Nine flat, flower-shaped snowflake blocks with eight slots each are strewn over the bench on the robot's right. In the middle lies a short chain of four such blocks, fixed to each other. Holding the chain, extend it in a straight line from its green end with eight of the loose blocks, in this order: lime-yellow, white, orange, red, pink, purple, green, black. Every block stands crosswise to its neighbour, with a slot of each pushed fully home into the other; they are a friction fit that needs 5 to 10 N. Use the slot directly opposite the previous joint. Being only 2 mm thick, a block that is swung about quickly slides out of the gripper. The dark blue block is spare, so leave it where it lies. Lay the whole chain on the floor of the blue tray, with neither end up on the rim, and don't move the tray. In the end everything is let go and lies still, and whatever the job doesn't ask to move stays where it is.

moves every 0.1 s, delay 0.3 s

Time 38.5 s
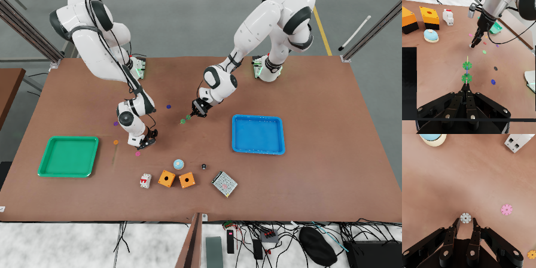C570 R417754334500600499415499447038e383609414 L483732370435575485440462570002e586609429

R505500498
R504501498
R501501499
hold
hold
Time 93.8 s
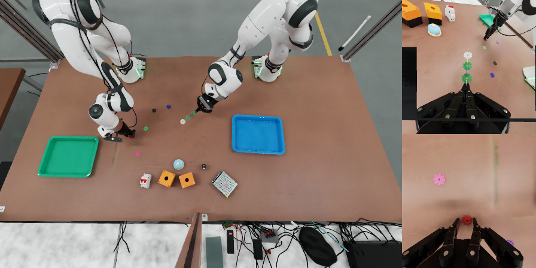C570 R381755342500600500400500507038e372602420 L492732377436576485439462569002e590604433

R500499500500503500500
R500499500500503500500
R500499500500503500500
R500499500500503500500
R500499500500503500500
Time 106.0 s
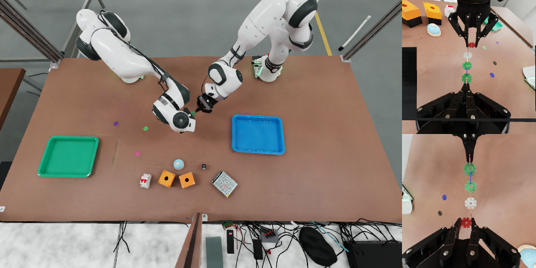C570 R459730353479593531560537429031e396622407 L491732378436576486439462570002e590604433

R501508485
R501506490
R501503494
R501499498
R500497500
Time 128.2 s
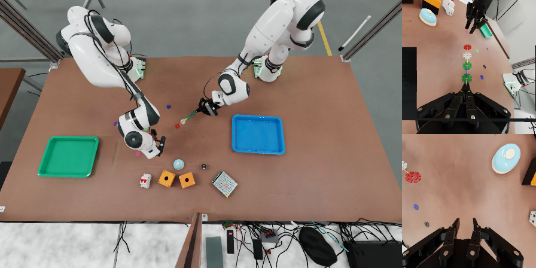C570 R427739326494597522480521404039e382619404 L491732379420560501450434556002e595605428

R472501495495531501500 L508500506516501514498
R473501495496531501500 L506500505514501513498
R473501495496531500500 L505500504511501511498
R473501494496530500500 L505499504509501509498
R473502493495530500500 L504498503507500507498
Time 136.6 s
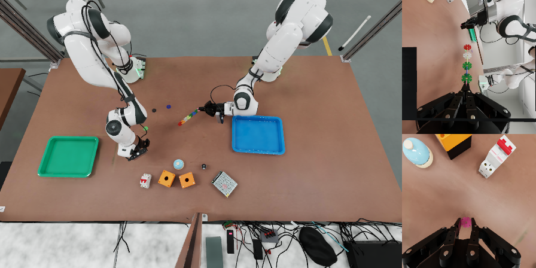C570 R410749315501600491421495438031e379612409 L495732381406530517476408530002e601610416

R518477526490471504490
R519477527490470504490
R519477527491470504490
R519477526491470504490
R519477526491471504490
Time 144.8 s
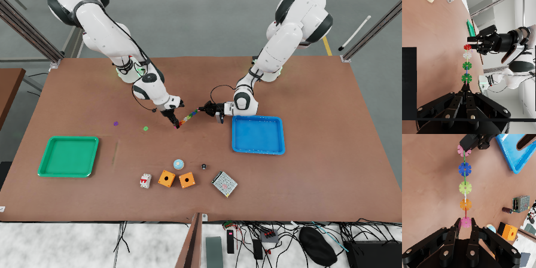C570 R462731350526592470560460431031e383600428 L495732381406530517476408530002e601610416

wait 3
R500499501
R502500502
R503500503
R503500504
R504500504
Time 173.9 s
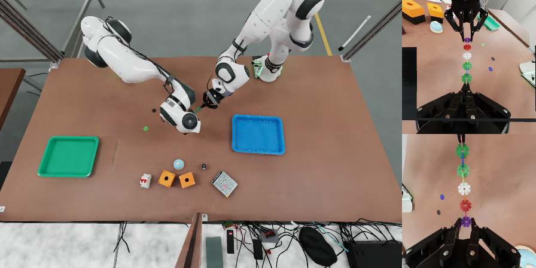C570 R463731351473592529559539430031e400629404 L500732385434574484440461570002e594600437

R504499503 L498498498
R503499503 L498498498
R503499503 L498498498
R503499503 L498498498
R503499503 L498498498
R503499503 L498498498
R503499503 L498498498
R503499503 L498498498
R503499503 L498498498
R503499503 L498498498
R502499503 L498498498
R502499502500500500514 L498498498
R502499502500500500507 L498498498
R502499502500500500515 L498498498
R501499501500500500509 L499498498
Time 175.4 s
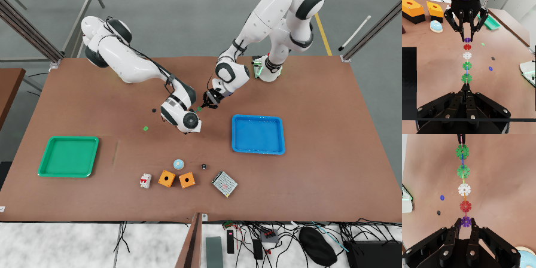C570 R464731352473592529559539430031e400629405 L500732385434574485440461570002e594600437

R494500495500500500507 L503503502
R489501492 L506506504
R489501491 L506506504
R491501493 L506506504
R494500496 L505504503
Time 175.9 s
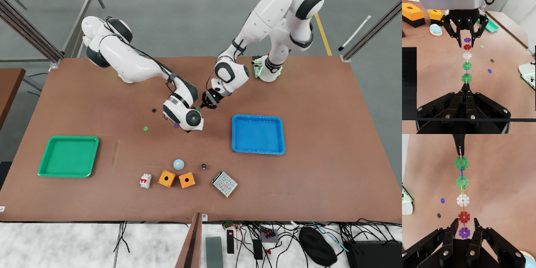C570 R467731354474592529560539430045e401629405 L498730384433573484441461571002e594600437

R498500499 L503503502
hold
hold
hold
hold
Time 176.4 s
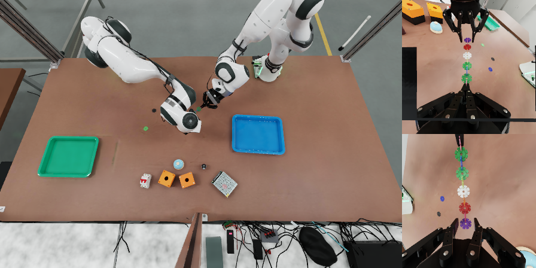C570 R464731352474592530559539429045e400629404 L500732385434573484440461570002e594600437

R496498498
R491497494
R480494484
R469491476499501501500
R470490477
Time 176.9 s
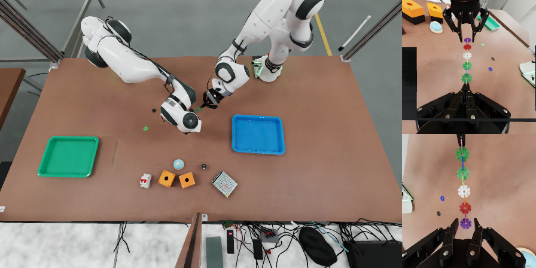C570 R464731352474592530560539430045e400629404 L500732385434574484440461570002e594600437

R467492484497509501500
R466495493496517502500
R466499502494523502500
R466503510493527502500
R466504514492529502494
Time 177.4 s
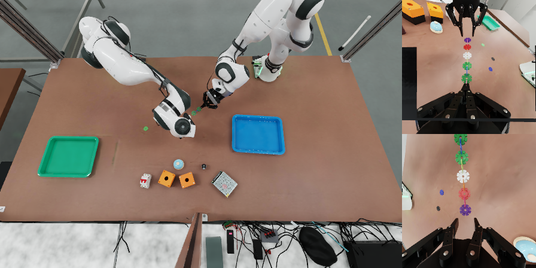C570 R456731345475592530557539428045e396628403 L500732385434574484440461570002e594600437

R465504517492530503494 L500499500501500501498
R464503518492530503494 L500499500503500503498
R464503519492530503500 L500499501505500504498
R464503518491530503500 L502500502509500507498
R464504518491530503500 L505501504511501508498
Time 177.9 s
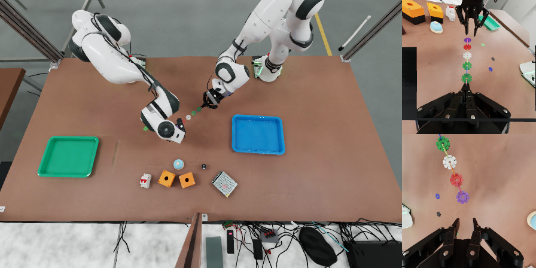C570 R446733344483594531531535411039e389621405 L500732385434573484440461570002e594600437

R465504518491531503500 L507501507514501510498
R465503518492531502500 L508500509516501512498
R465503518492531502500 L508498511519501514498
R465503517492530502500 L508497512521501515498
R466503517491530502500 L508497512522501515498
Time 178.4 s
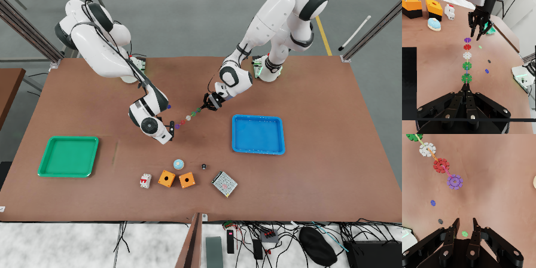C570 R436737347490596527497527404039e383612410 L500732384427567491445449566002e597600435

R466503517491530502500 L508498512522501515498
R466503518491531502500 L508501511521501514498
R466502518492531502500 L507504510520501513498
R466502517492531502500 L505507509519502511498
R466502516492530502500 L504508508517502510498
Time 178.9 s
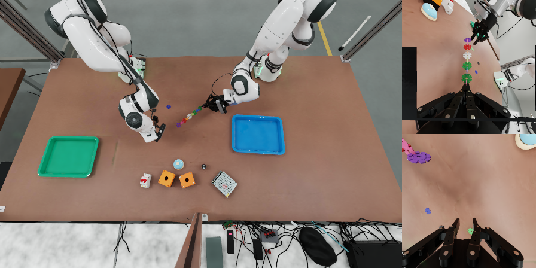C570 R425740349496598522463519409039e379606417 L502730386414550505459425552002e601600430

R467502516491530502500 L502508507515502508498
R467502516491530502500 L502507506513502507498
R468502517491531502500 L501506506511502505498
R468503516492531501500 L500505504509502503498
R474507515492529501500 L499505503506502501498
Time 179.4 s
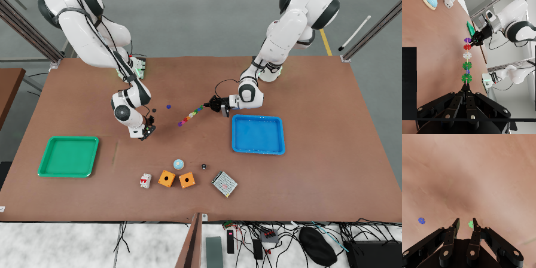C570 R415744352499599514433510426039e376601422 L504730388407535513472411537002e603603424

R480510513493525501500 L499505503505502500498
R487510511494521501500 L499504503504502500498
R492510509495516501500 L499504503504502500498
R495509507495513501500 L499504501503502500498
R497509505496510501500 L499504500
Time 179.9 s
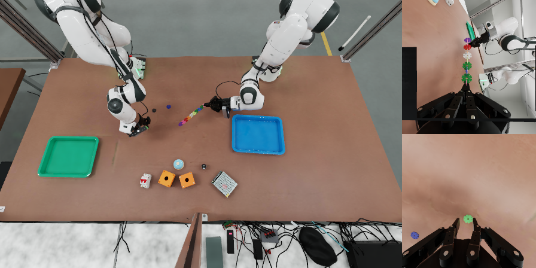C570 R406748354500600507414504449039e374599426 L504730388406531514475409532002e603605421

R498510505496509501500 L499503500
R498509504497507501500 L498502500
R497510503497507501500
R497511503497507501500 L499499501
R497509503497506501500 L500498502
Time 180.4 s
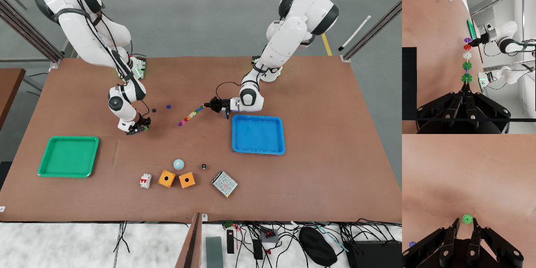C570 R405752356501600503407502463039e375599425 L504732388406530517475408530002e603606420

R497507504497505501500 L500498502
R497504504498503501500 L501498501
R497502503498502501500
R497501503498502501500
R497501503498502501500
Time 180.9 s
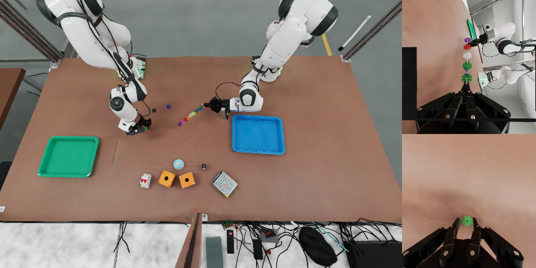C570 R405754356501600502405502468039e375600424 L504732389406530517476408529002e603606419

R497501503
R497500503
R498499502
R498498501
R499497500
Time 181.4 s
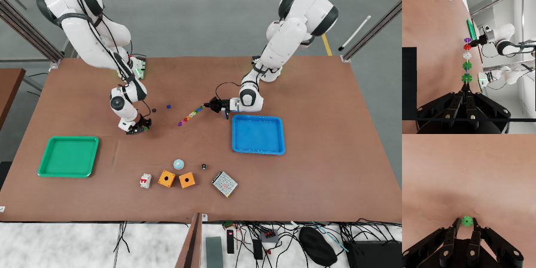C570 R405755356501600501405501470039e375600424 L504732388406530517476408529002e603606419

R499497500
R500497500
R500497500
R500497500
R500497501
R500498501
R499499502
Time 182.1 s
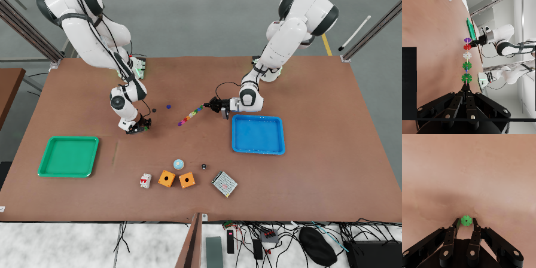C570 R404755356500600500405500470039e375600424 L504731388406530517476408530002e603606419

hold
hold
hold
hold
hold
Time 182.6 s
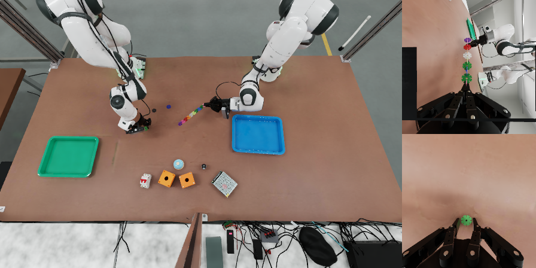C570 R404755356500600500405500470039e375600424 L504731389406530517476408530002e603606420

hold
R500501500
R500502500
R500503500
R500504500
R500505500
R501506500
R501507499
R501508499
R501509498
R501510498
R501511498
R502511497
R502511497
R502511496
R502511496
R502510496
R502510496
R502509495
R502507495
R502504495
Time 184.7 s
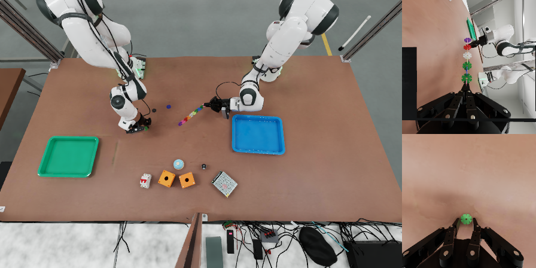C570 R404756358500600501405500470039e375600424 L504731389406530517476408530002e603606420

R502503495
R501503496
R501503497
R500503499
R500503500
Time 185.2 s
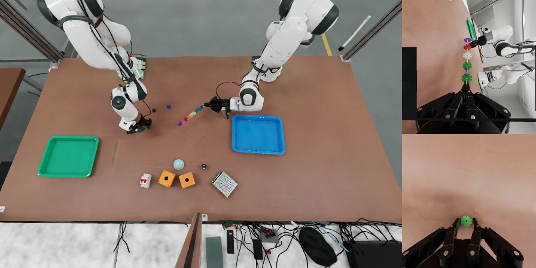C570 R404757357500600500405500470039e376601423 L504731389406530517476408530002e603606420

R500503501
R500503501
R500503501
R500503501
R500503501
R500503501
R500503501
R500503501
R500501500
R500499500
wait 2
R499499501500500500491
R499498501500500500491
R499498501500500500462
R500497503501500500470
R500497504501499500470
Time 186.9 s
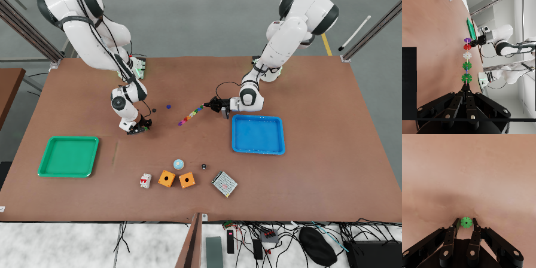C570 R404757356500600500404500470035e376601422 L504731389406530517476408530002e603606420

R500497504501499500470
R500493504500498500490
R500490504500496500490
R500482503499491501490
R500474503498487501490
R504468503496482501490
R507463503495478501490
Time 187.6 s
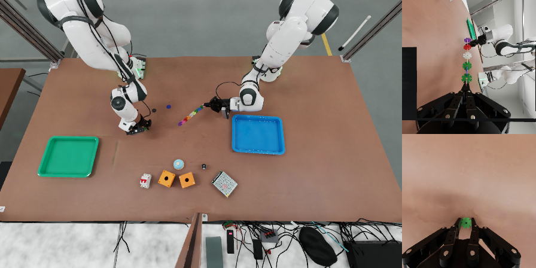C570 R404757355500600499405500470031e376601423 L504731389406530517476408530002e603606420

R514464504495475502490
R518468505494473502490
R521472506494472503490
R522475505494472503490
R522476503494472502490
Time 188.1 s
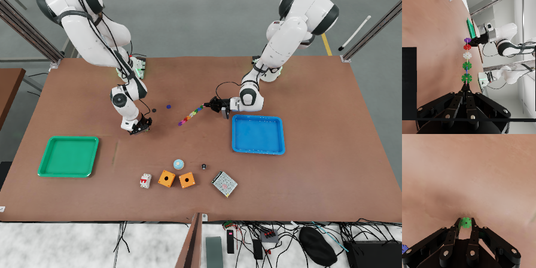C570 R408752353499600494414496449031e376599425 L504731389406530517476408530002e603606420

R523476500493472502490
R523476498493471502490
R523476497492471502490
R523476497492471502490
R523476497492472502490
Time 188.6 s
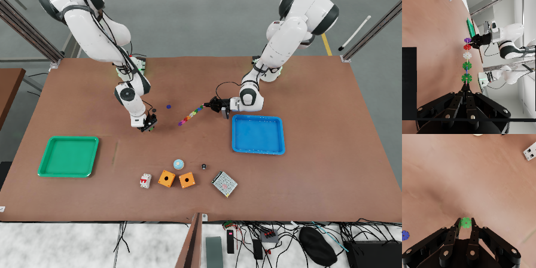C570 R417748353500599487436490424031e377598428 L504731389406530517476408530002e603606420

R523476497493472502490
R523476497493472502490
R524477496492472502490
R523477495492472502490
R523478496492472502490
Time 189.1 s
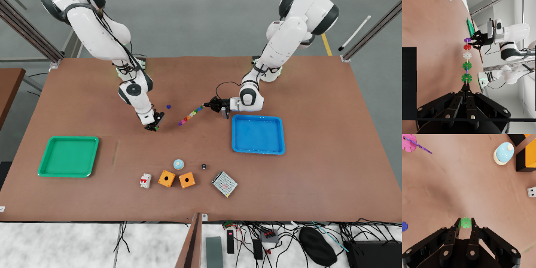C570 R427744351504598480465482408031e379598429 L504731389406530517476408530002e603606420

R524479496492471503490
R524479495492471503490
R525480495492471502490
R525481494493472502490
R525482493493472502490
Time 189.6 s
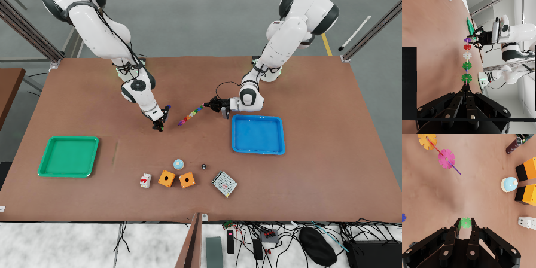C570 R437740349509596474498474403031e380598429 L504731389406530517476408530002e603606420

R524483492493472502490
R524484491492472502490
R524485491492472502490
R522486491493474502490
R516488493495480501490
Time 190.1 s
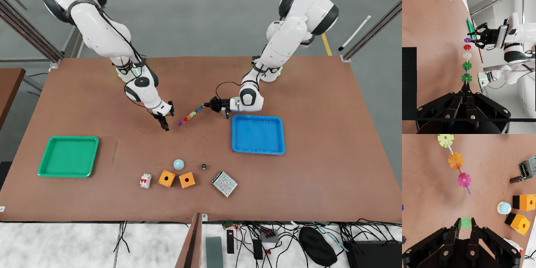C570 R447735348517594471531467411031e380599429 L504731389406530517476408530002e603606420

R514489495496484501490
R512490497496488501490
R511490499496490500490
R510490501497491500490
R507491500497493500490
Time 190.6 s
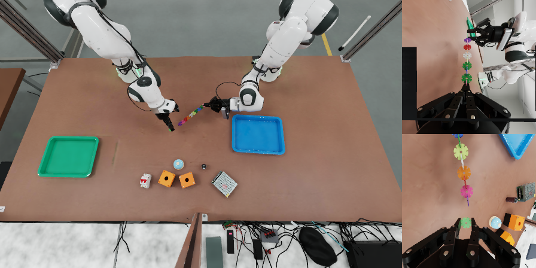C570 R455733347523593470553463424031e380600427 L504731389406530517476408530002e603606420

R506491501498495501490
R506492502498496500490
R507492504498497500490
R506492504498497500490
R505492502
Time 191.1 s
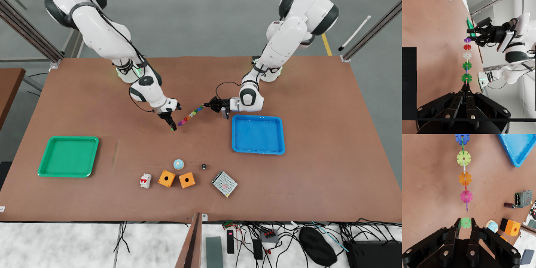C570 R458732347525592470558461428031e381600426 L504731389406530517476408530002e603606420

R502492500
R501492499
R500492499
R500492499
R499493499
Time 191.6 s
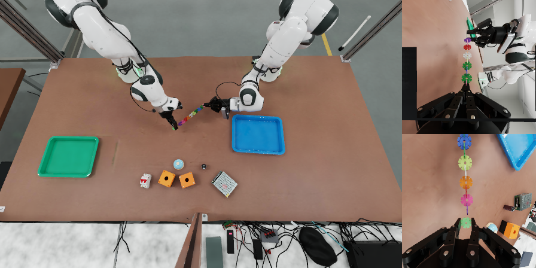C570 R460732349525592470559461430031e381600426 L504731389406530517476408530002e603606420

R499493500
R498494500
R498495501
R497496501
R497497502
R496499502
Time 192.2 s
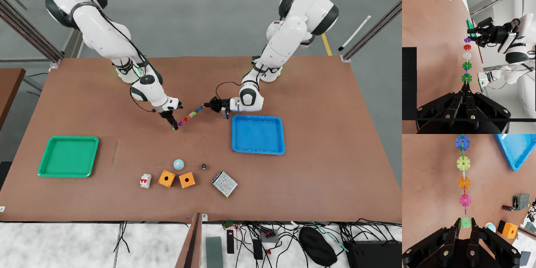C570 R460731348526592470559460430031e381600426 L504731389406530517476408530002e603606420

R496500503
R496501503
R496502503
R496502503
R497501502
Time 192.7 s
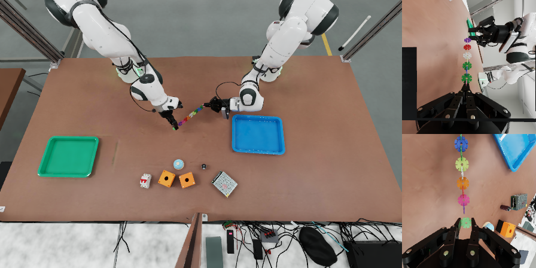C570 R461730348526591469559459431031e381600427 L504731389406530517476408530002e603606420

R498500501
hold
hold
hold
hold
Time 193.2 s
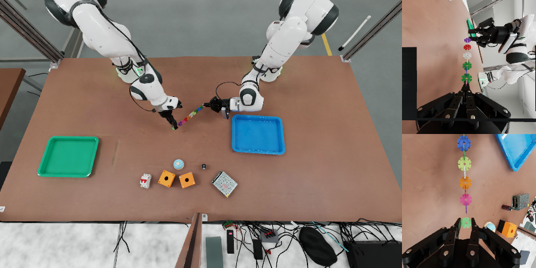C570 R460731348526592469560460431031e381599427 L504731389406530517476408530002e603606420

hold
R502501501e501501499
R505502502e502501499
R506502503e503501499
R506502503e503501499
R505502502
R505502502
R504502501
R504502501
R503502501
R502502499
R501502498
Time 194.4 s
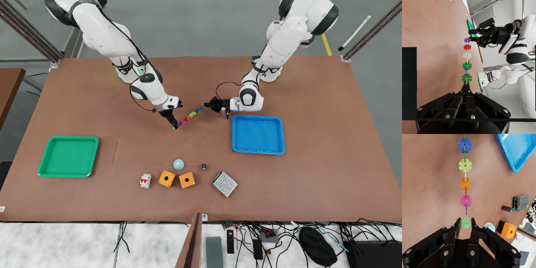C570 R460730349526592469561460431031e381599428 L504731389406530517476408530002e603606420

R501501498
R501501498
R502501498
R502501498
R502501498
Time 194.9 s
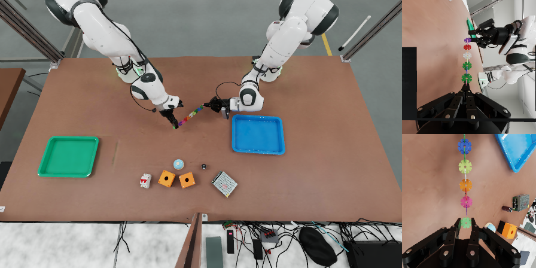C570 R461731350525592469560460431031e382599428 L504731389406530517476408530002e603606420

R502500498
R502500498
R502500498
R502501499e501501498
R502501499e501501498
R502501500e501501498
Re501501499
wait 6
